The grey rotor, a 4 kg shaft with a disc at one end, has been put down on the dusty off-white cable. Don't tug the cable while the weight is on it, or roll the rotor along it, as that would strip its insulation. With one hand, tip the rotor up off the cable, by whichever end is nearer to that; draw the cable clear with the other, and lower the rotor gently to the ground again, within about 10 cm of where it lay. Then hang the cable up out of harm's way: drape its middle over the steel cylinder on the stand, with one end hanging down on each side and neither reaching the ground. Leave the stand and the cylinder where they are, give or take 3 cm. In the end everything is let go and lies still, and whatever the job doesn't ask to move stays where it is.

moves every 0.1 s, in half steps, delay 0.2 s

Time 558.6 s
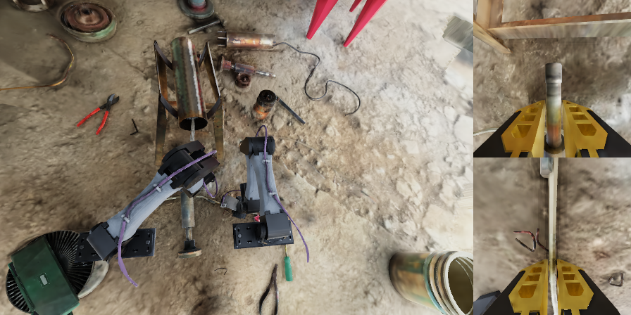C567 R540758283481598505528501596008 L478745313478588542597518513019

L521438564529496498490
L518442565529494498490
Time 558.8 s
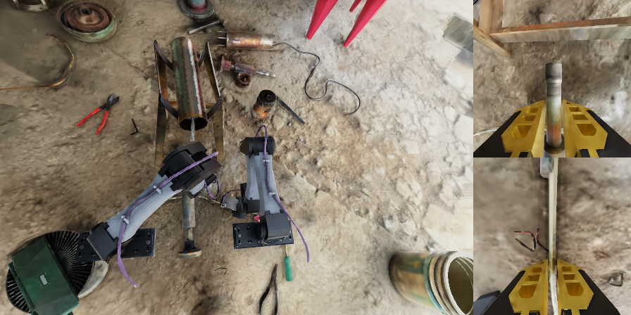C567 R540758283481598505529501596008 L479744313478587544598518512019

L518442565529494498490
L518442565528494500490
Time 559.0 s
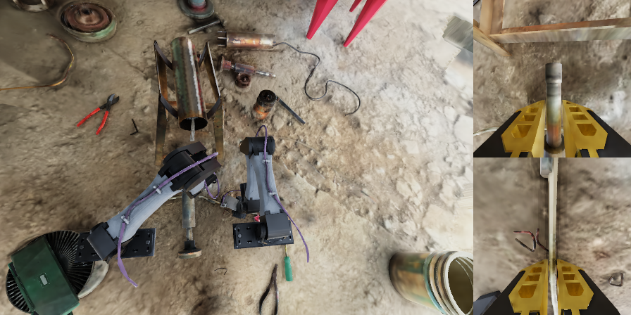C567 R540758283481598505529501596009 L479744313479587544598518512019

R503498508 L518442565528494500490
R506494513 L518442565529494498490
R516486530 L518444565529494498490
R528478545 L518442565529494498490
R538468564 L518442565529494498490
